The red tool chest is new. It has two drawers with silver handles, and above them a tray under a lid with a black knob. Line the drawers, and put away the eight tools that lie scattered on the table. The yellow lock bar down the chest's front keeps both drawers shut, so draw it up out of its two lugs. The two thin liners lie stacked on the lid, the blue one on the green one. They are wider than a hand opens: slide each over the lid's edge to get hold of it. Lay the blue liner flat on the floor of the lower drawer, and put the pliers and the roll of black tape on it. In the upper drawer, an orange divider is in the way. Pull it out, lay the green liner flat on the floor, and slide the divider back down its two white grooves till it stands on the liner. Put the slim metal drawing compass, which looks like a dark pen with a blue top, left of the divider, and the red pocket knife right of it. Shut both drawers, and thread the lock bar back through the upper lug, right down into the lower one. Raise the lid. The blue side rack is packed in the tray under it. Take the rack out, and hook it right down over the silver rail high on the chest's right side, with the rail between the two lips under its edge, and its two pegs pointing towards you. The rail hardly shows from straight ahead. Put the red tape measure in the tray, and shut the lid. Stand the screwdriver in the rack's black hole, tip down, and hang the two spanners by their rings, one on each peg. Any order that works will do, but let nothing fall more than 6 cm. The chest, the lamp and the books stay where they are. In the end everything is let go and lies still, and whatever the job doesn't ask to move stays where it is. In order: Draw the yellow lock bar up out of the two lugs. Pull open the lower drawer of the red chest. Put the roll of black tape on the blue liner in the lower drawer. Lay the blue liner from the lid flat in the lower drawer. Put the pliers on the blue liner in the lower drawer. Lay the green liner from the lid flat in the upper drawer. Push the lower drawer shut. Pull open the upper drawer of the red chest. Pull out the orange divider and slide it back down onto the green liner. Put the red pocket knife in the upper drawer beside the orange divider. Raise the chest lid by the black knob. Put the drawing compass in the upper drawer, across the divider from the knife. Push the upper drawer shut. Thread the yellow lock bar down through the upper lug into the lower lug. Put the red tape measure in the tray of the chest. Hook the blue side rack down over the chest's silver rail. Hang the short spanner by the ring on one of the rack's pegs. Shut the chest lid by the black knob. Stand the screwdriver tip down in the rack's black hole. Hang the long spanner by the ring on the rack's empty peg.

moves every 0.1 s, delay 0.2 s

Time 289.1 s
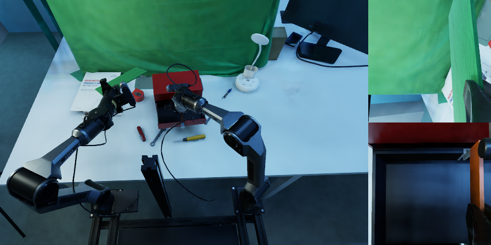C557 R497699395494591541599500515004 L431659396495537593527590466004

hold
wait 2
R511500501 L502498491499503498497
R521499503 L503495482498506496497
R528490500 L514499472497512494497
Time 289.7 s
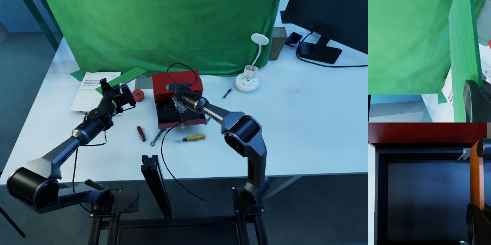C557 R498698394493591541599500515004 L431658395495536593527590466004

R528481497 L526506466496519491497
R529479483 L538516469497523490497
R532483471 L546520474498524490497
R541494477499504499498 L553525479499524491497
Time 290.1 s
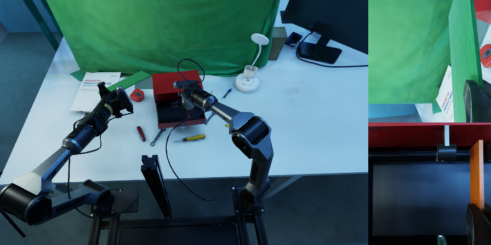C557 R509691393492591542599501515004 L440659385518539591529586458004

R548500489498510499498 L557528481500524492497
R562505506499517499498 L561529482501522493497
R572506515499522499498 L559529484501521494497
R552506512499517500498 L543523489501512497497
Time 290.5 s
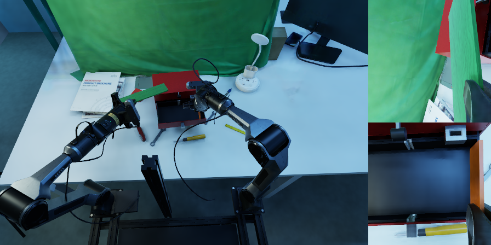C557 R523689390497591541600501506004 L455666379541537584524584452004

R551504521500519500498 L539522490503508499497
R532503516500512500498 L526517495502503501497
R544502525500517500498 L531522495503503503497
R553503535499521499498 L534523496504502506497
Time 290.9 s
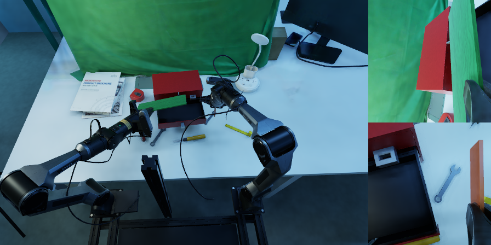C557 R541689396505591541599502483004 L471672375554534577518584449004

R562503544499525499498 L538525497506501510497
R552503537499521499498 L534522509506496511497
R540504528499516499498 L532515520506492511497
R522504515499509499498 L520516526505491508497
